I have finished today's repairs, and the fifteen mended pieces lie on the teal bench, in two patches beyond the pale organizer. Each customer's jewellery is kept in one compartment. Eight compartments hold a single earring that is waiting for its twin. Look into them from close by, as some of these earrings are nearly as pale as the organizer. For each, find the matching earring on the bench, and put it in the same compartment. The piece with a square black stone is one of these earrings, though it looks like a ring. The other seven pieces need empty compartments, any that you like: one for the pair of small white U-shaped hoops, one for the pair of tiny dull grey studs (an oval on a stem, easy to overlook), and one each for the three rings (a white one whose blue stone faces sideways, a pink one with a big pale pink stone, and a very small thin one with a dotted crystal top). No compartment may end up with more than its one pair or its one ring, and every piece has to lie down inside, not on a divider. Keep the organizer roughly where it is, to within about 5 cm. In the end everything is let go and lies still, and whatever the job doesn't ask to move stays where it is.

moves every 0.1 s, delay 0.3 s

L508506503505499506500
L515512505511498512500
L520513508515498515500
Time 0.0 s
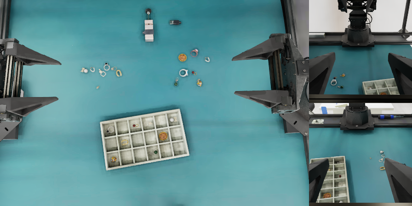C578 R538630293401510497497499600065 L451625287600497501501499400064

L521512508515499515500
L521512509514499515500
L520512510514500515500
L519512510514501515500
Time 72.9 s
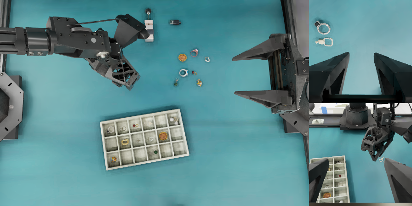C578 R539631293401510497497499600064 L469684308501600500584499445029

L486509513499488502500
L485509513499488502500
L487509509499491503500
L491512503499496503500
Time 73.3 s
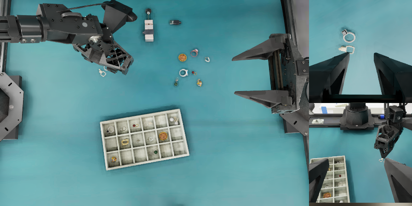C578 R539631293401510497497499600064 L465684315500600500591500458029

L494515500499499503500
L494517499
L492517499499499503500
L492519498499499504500
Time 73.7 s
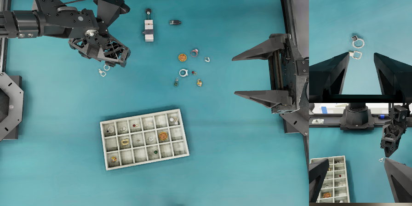C578 R539631293401510497497499600064 L463684318501600500594499466029

L493520497498499504500
L493520496498500504500
L493517496498500504500
L493515496498500504500
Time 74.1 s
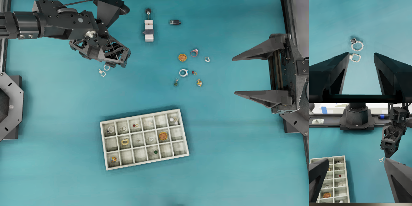C578 R539631293401510497497499600064 L464686318502600501594498466029

L493513497499500504500
L493513496499500504500
L492513496499500505500
L492513497498500505500
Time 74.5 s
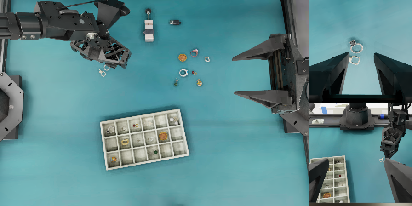C578 R539631293401510497497499600064 L464687318503600501594498467029

L494510497499501503500
L496506498
L498503499
hold
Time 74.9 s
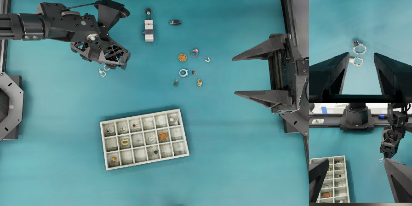C578 R539631293401510497497499600064 L462690318499600500594500467029

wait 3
L500504498
L501508497
L501509496499500500500
L501507497
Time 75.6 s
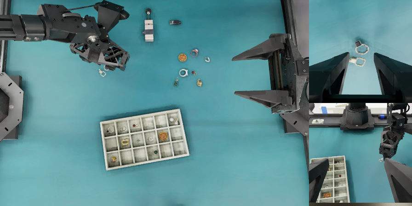C578 R539631293401510497497499600064 L462691318499600500594501467029

L501507499
L501508499
L501506499
L500506500
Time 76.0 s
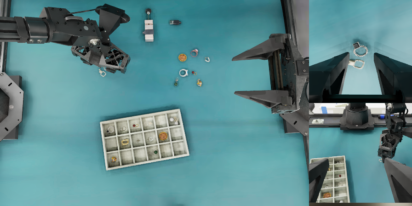C578 R539631293401510497497499600064 L462694317499600499594501466029

L500505500
L500503501
hold
hold
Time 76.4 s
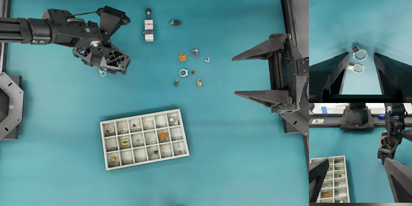C578 R539631293401510497497499600064 L462696317499600499594501466029

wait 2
L500500501500499500480
L500500501500500500480
L499501500500500501490
L501500501500500500493
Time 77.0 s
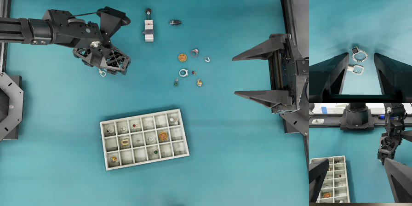C578 R539631293401510497497499600064 L462696316499600499594501466025

L500500500500500500493
L500500500500500500493
hold
hold
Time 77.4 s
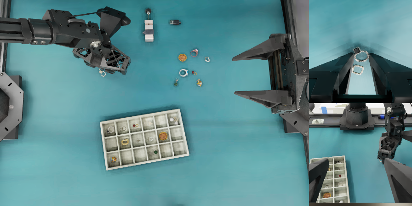C578 R539631293401510497497499600064 L462696316499600499594501466017

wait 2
L503492501
L505484502
L506476503
L507469503
L507471500501507497490
L506476496501515497490
L507482485501519497490
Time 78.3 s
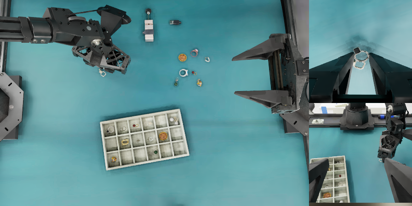C578 R539631293401510497497499600064 L462692316496600498594503466017

L507484474501520497490
L508487464501521497490
L505490459501521497490
L502493472501514498490
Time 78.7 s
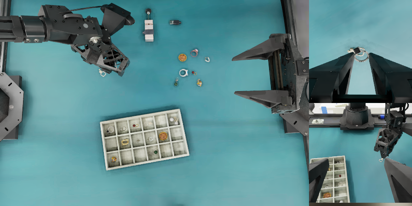C578 R539631293401510497497499600064 L462688314496600498587503451017

L502494472501514498490
L502495469500516498490
L502495475500513498490
L502495471500514498490
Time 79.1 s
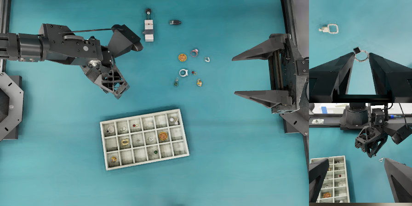C578 R539631293401510497497499600064 L463686302497600499574502433017

L502495467500516498490
L502495474500513498490
L502495470500514498490
L502496466500516499490
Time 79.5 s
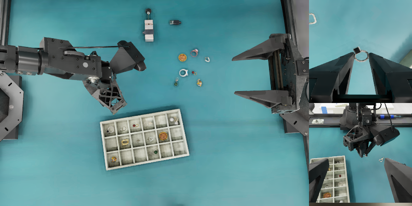C578 R539631293401510497497499600064 L463686293496600499562502421017

L502495474500513498490
L503496471500514498490
L504496472500514498490
L504496474500513498490
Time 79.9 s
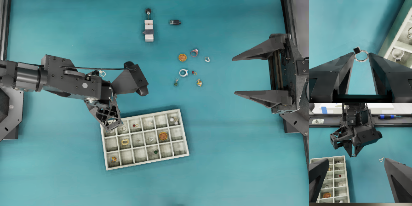C578 R539631293401510497497499600064 L463686283496600500546502411017

L505497476500515498490
L505499480500517498490
L506499487500512498490
L506503492499506498490
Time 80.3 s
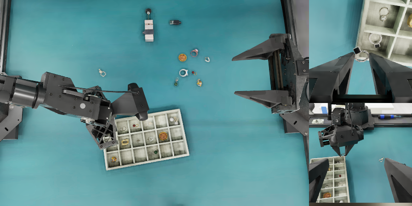C578 R539631293401510497497499600064 L462686274497600500531501405017

L505506497
L505507498
L503507499
L501508500
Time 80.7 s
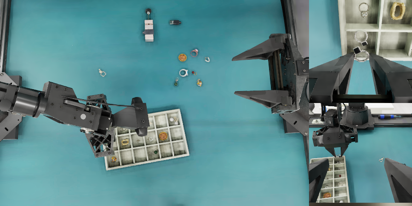C578 R539631293401510497497499600064 L463687270497600501518501402017

L501507501
L500508501
L500506502
L500504501
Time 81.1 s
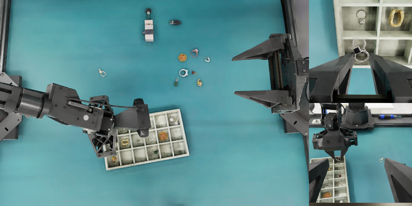C578 R539631293401510497497499600064 L464690270498600500518500402017

L500501502
hold
hold
hold
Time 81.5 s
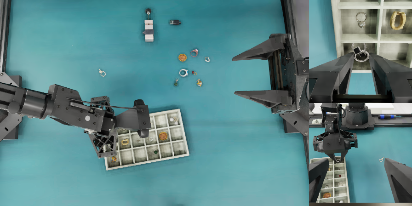C578 R539631293401510497497499600064 L464692270498600500517500402017

hold
hold
hold
hold
L500499500500500500514
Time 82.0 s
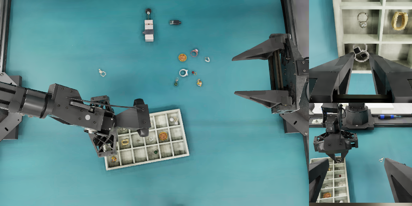C578 R539631293401510497497499600064 L464692270498600500518500402017

L501499499500500500506
hold
hold
hold
hold
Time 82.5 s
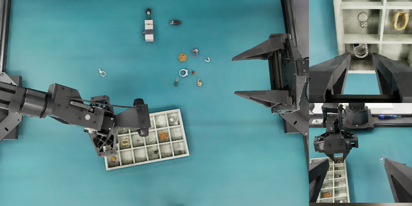C578 R539631293401510497497499600064 L464692270498600500518500402025

L503494499
L506488499
L507482499
L506478499
L505480503500508498500
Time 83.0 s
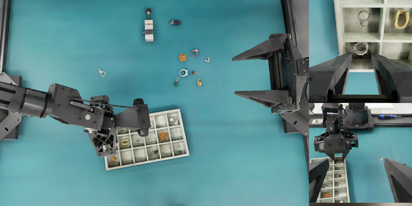C578 R539631293401510497497499600064 L463692270497600500518501402023

L504485506500516498500
L501491519500520498500
L500493529500520498500
L497495538500519499500
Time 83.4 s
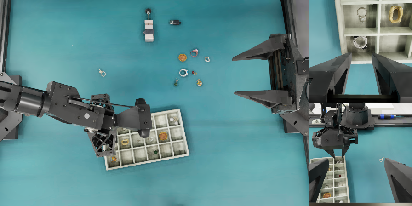C578 R539631293401510497497499600064 L464687271496600500508501400023

L495497541500519499500
L495498530500513499500
L494499530500512499500
L494498533500516499500
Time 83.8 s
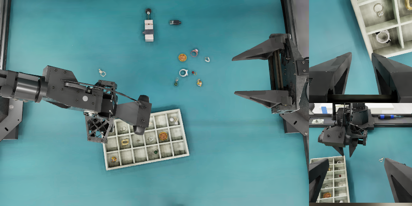C578 R539631293401510497497499600064 L464685281497600500484500401023

L495498528500512499500
L495499531500512499500
L494500534500516499500
L495499528500512499500
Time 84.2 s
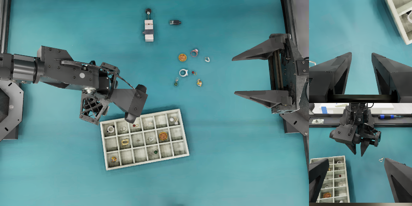C578 R539631293401510497497499600064 L462685293497600500466499406023

L494499529500511499500
L495500527500513500500
L494500527500512500500
L496500518500507500500
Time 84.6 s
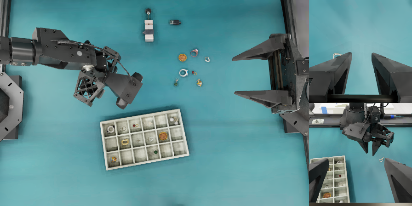C578 R539631293401510497497499600064 L460685304498600500450499413023

L498501514500509500500
L499502513500513500500
L498503514500513500500
L499506509500507500500
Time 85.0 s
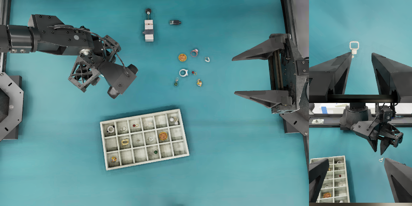C578 R539631293401510497497499600064 L458685312498600500437499423023

L502508504
L501510501
L500509500
L499509499
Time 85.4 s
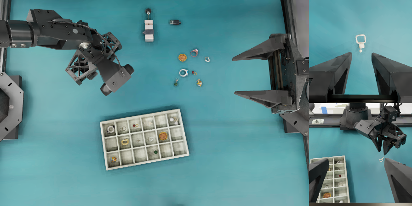C578 R539631293401510497497499600064 L458686315498600500429499430023

L499510497
L498510497
L498508497
L497506498
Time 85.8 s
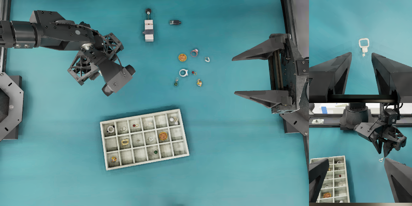C578 R539631293401510497497499600064 L459689316499600500428500430023

L498504498
L498504498
L498504497
L498503497
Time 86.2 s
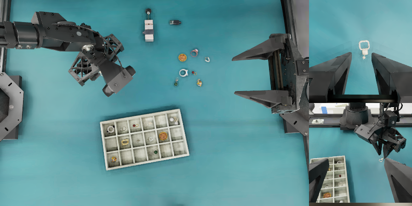C578 R539631293401510497497499600064 L458690316499600500428499430023

L498503498
L499502498
hold
hold
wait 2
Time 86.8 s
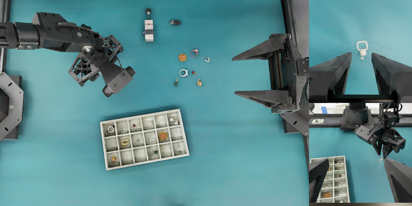C578 R539631293401510497497499600064 L458690315498600500428499430023

hold
L500505499500495500500
L500508498500491500500
L500509498500491500500
L501506498500494500500
L500506499
L500507500
L501506500
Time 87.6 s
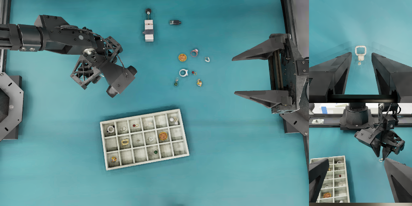C578 R539631293401510497497499600064 L458693315498600500436499423023

L500505501
L500505501
L500503501
hold
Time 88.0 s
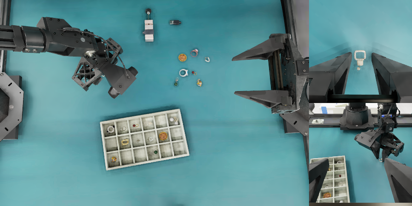C578 R539631293401510497497499600064 L458695314498600500436498423023

hold
hold
L500500501500500499485
L500500501500500499485
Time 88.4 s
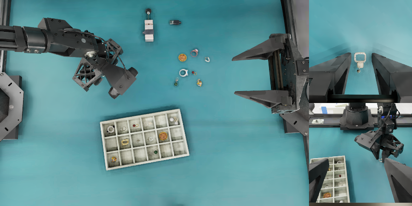C578 R539631293401510497497499600064 L458696314498600500436498423023

L500500500500500500492
L499500500500500500495
L500500500500500500495
L500500500500500500495
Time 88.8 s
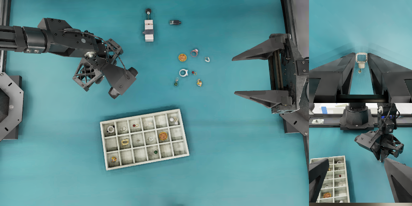C578 R539631293401510497497499600064 L458696314498600500436499423013

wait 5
L502492501
L505484502
L506475502
L509467503
L511470498500507497490
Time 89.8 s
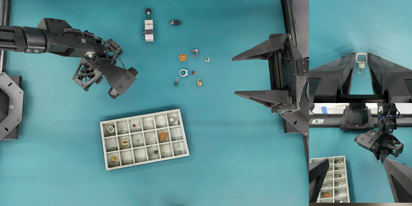C578 R539631293401510497497499600064 L457696314497600500436498423013

L514476494500514497490
L522481484501516497490
L529484475501516497490
L527487475501513497490
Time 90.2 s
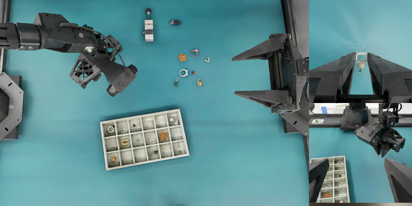C578 R539631293401510497497499600064 L458689314495600499433496426013

L527492474500512498490
L528495472500512498490
L532494470500512498490
L524495476500509498490
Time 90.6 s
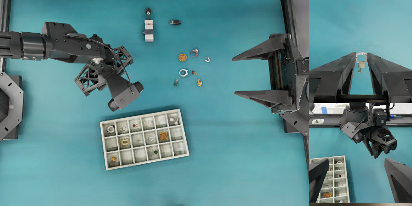C578 R539631293401510497497499600064 L466685305497600500420497440013

L524495477500509498490
L527495475500510498490
L531495470500512498490
L524495475500509499490
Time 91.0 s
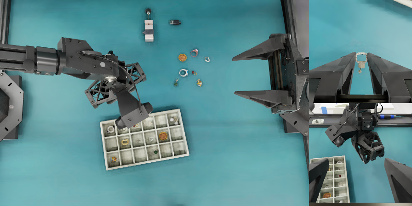C578 R539631293401510497497499600064 L473685297497600500414497449013

L525495475500509498490
L527495474500510498490
L529494471500511498490
L523495475500510498490
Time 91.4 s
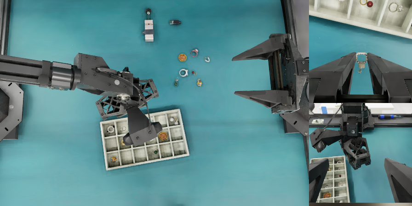C578 R539631293401510497497499600064 L481686288497600500408497460013

L521495479500511498490
L520495483500512498490
L518495485499511498490
L513494490499507498490
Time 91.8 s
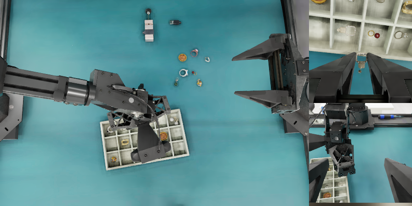C578 R539631293401510497497499600064 L488686280497600501405497470013

L509497494500504498490
L508500497500502497490
L507502498
L506501498
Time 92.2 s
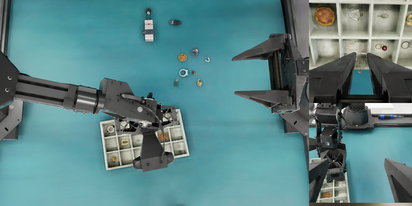C578 R539631293401510497497499600064 L492687276496600500402496480013

L504502500
L503503500
L502505501
L502502501
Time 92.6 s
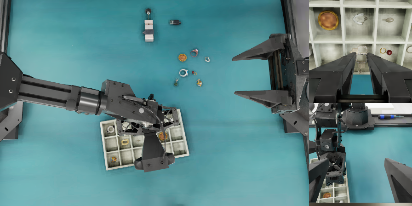C578 R539631293401510497497499600064 L493689276498600500402498481013

L502499501
L502497501
L502497501
L502497500
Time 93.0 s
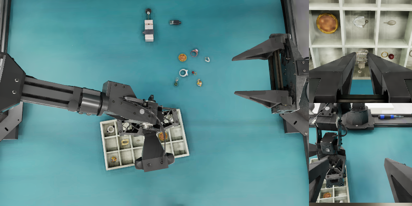C578 R539631293401510497497499600064 L493691276498600500402498481013

L503497500
L503497500
L502497500
L502497500
L502497500
L502497500
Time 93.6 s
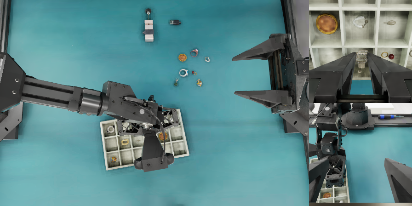C578 R539631293401510497497499600064 L493691276498600500402498482013

L502497500
L502497500
L501497500
L501498500
L501498500
L501498500
hold
hold
L500499500500499500514
L500499500500499500506
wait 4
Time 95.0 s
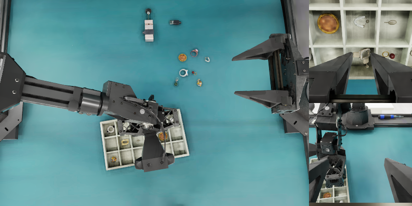C578 R539631293401510497497499600064 L493691276498600500402498482020

L503488500
L506477499
L502478501500492500500
L497485503500483500500
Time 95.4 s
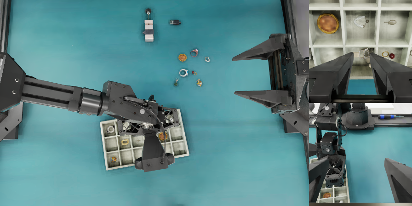C578 R539631293401510497497499600064 L493691276498600500402498482019

R490507506502502492500 L487491510500479500540
R481514511504504484500 L478494515500478500540
R475519516505505480500 L469496521500477500532
R475520518505505479500 L464497524500477501513
